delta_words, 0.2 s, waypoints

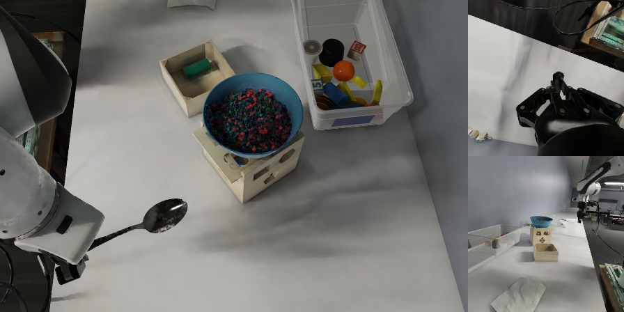R -241 662 170, 0 100 0, -38 0 92, 21. Camera 842, 0 89 45, 100 0 0

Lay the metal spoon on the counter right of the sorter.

R left 12 down 57 near 36 tipaway 1 ccw 2 tipright 2 close 21
